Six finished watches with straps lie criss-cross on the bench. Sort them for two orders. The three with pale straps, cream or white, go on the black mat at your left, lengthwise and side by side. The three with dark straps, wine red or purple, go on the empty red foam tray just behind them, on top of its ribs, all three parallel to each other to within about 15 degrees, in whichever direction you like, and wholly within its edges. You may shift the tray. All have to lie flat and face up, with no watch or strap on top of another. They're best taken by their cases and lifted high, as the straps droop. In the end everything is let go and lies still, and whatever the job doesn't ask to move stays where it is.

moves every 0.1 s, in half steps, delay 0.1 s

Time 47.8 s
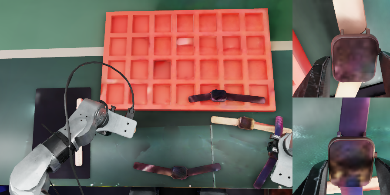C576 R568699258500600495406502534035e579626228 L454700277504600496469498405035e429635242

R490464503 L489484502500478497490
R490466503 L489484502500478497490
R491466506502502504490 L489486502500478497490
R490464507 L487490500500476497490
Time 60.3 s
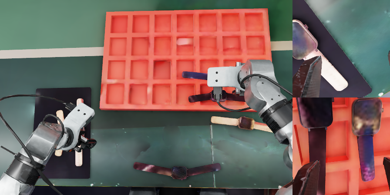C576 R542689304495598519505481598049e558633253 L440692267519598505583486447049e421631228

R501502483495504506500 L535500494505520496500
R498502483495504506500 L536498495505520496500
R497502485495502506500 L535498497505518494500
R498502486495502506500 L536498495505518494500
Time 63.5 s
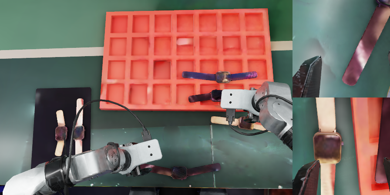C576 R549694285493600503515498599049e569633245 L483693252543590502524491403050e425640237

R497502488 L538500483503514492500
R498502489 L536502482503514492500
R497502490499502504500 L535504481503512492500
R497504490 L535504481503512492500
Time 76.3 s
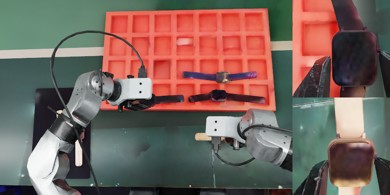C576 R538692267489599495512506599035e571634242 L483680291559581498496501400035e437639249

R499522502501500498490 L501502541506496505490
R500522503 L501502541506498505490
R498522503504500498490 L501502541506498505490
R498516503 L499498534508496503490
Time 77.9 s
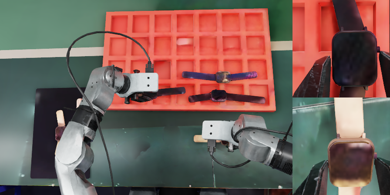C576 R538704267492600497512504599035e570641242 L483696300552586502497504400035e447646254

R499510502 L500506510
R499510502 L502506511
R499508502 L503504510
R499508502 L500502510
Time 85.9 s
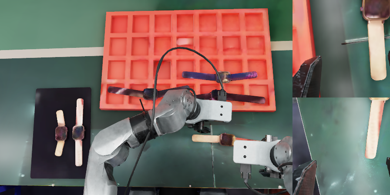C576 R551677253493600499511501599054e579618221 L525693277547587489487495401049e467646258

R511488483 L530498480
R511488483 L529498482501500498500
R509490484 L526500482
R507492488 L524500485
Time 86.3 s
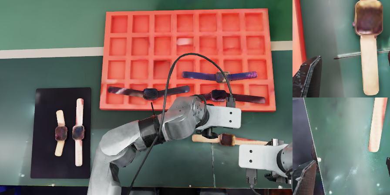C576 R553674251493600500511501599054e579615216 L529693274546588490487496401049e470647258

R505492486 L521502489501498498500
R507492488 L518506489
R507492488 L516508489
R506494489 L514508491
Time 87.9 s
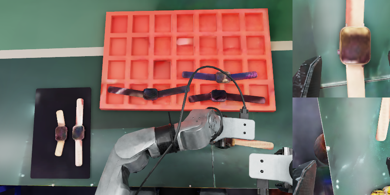C576 R557669246494600499510501600054e576609207 L537697268546589491488496401049e477650256

R506498492 L508506496
R505498494 L507504498
R504500495 L503504500
hold
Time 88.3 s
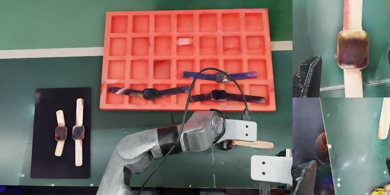C576 R557669245494600499509501600054e576608206 L538698268545589491488496401049e478650255

hold
hold
hold
hold
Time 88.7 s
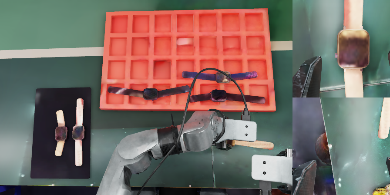C576 R558669245493600499511502599054e576608206 L538699268545589492489496401049e478650255

L504498498
L504498498
L503498500
hold
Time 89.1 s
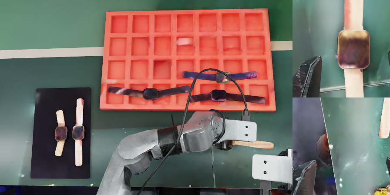C576 R558669245493600498512502599054e576608205 L538698268545589492488497401049e478651255

hold
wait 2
L501516496502500504500
L502530494504500505500
L501532496505502506500
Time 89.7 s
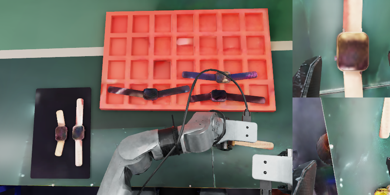C576 R558669245493600498512503599054e576608205 L539699267545589492488497401049e479651255

L497532500504500505500
L496528502
L497528500
L499522502
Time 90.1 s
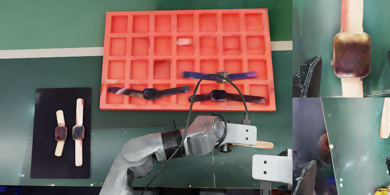C576 R558669245493600498512503599054e576608205 L539704266543590493488498401049e480653253

L499522502
L499520502
L499522502
L500518500
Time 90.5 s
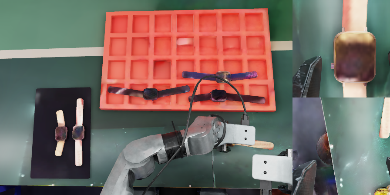C576 R558669245493600498512503599054e576608205 L539708267543590493488498401049e480655252

L498512499
L497506500
L497504498
L497504498
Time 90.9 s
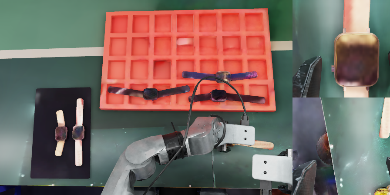C576 R558669245493600498512503599054e576608205 L539709267543590493488498401049e481655252

L497504498
L497504500
hold
hold
hold
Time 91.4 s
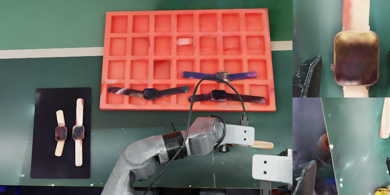C576 R558669245493600498512503599054e576608205 L539709267543590493488499401049e481655252

L500500500500500500460
L500500500500500500460
L500500500500500500463
L500500500500500500466
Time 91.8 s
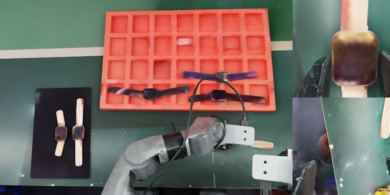C576 R558669245493600498512503599054e576608205 L539709267543590493488498401035e481655252

L500500500500500500466
L500500500500500500466
L500452500499500494490
L500406500496500489490
L484376498492496484490
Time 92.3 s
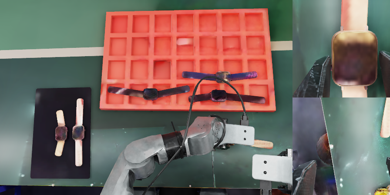C576 R558669245493600498512503599054e576608205 L538706268543590495488500401035e479654253

L468376496486490482490
L443410499487484488490
L435438503489480494490
L429458504492480497490
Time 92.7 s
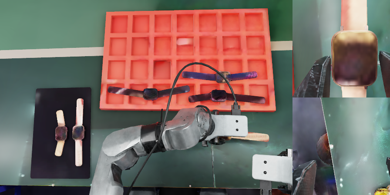C576 R558669245493600498512503599054e576608205 L531689269550586494496495400035e470649257

L450472502494486498490
L448478506494484498490
L441484508493482500490
L422484513492478501490
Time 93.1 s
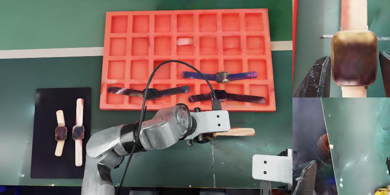C576 R558669245493600498512503599054e576608205 L520685270550586496506491401035e461649257

L447486507494484501490
L447488507494484501490
L438490508494482501490e448484488
L419492514493478502490e433478482
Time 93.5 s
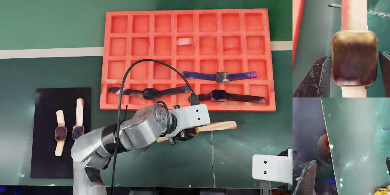C576 R558669245493600498512503599054e576608205 L509684272548588499518489402035e453649255

L446492504493486500490
L453490502494486498490
L441492505496482499490
L422492511494476501490
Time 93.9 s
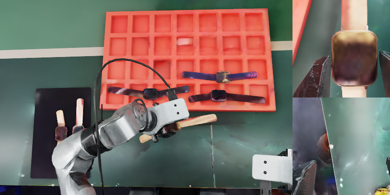C576 R558669245493600498512503599054e576608205 L497684274546589501529486405035e444646252

L445492506496484499490e457472477
L448490506496482499490e458468476
L439494504496480499490
L424496505494474501490
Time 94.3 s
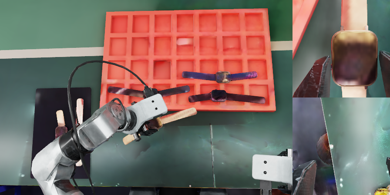C576 R558669245493600498512503599054e576608205 L485684276544590505541485410035e436643248

L446496504497482500490
L449492504497482498490
L441492505498478499490
L417492507499470502490
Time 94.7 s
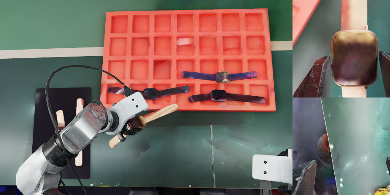C576 R558669245493600498512503599054e576608205 L471684276541591508554483417035e429640241

L445492506501478498490e475474466
L445490506501478498490e477472465
L438494503500474500490
L422496501499468502490
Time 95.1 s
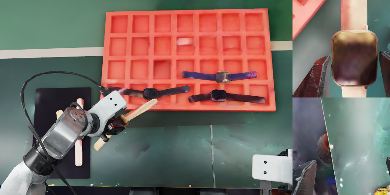C576 R558669245493600498512503599054e576608205 L460684276537592514565485426035e424636234

L417496500500466500490
L418490503503466500490
L424488505504468501490
L425488503504468501490
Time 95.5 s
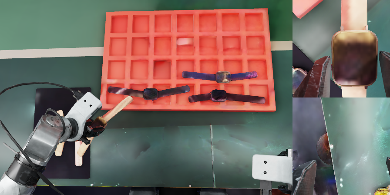C576 R558669245493600498512503599054e576608205 L447684275532593519577486438035e421633228

L420490499503466502490
L424490500505468504490
L426490499505466504490
L421492498505464504490
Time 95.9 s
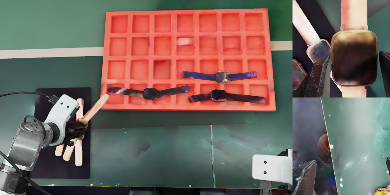C576 R558669245493600498512503599054e576608205 L434684274526594524587488453035e420630223

L424492497505466504490
L423494499505466504490
L415498496504464505490
L419498494504466505490
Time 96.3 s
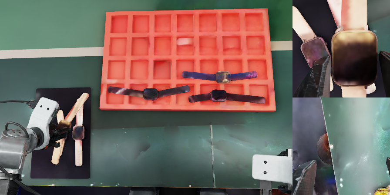C576 R558669245493600498512503599054e576608205 L421685273517594530595491472035e419627219

L416502491505464506490
L413508492505462506490
L418508493505464506490
L426526494508470506490
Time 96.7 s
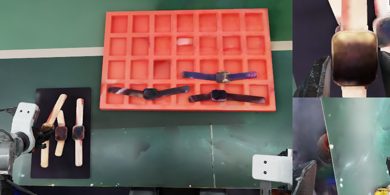C576 R558669245493600498512503599054e576608205 L410687272509594533599495488035e419628219

L438546493510474507490
L445554496511476506490
L460528503509484504490
L473524502509490504490
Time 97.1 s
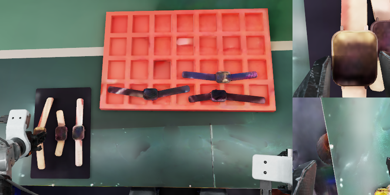C576 R558669245493600498512503599054e576608205 L402696271503593537600497500035e419631219

L480526497506494505490
L486532499506494502490
L486524502506496502490
L483518499505494504490
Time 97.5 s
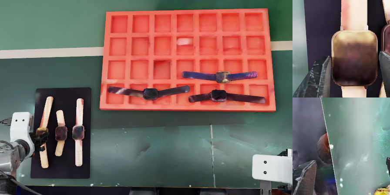C576 R558669245493600498512503599054e576608205 L401703271502592540600497501035e419635219

L481512495504494505490
L482510497502494504490
L482510497e499516494
L484510495e499518494
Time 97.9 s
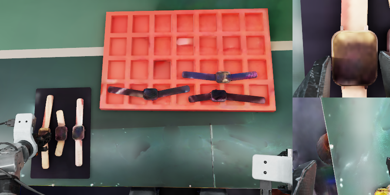C576 R558669245493600498512503599054e576608205 L401706271501591541600498502035e419637220

L480506497504496505490
L480496503505496504490
L482494501504496505490
L483494499501496506490
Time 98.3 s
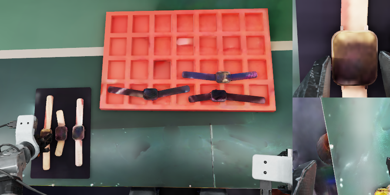C576 R558669245493600498512503599054e576608205 L401708271502591541600496502035e419640219

L483494499501496506490
L483494499
L483494499
L487496498
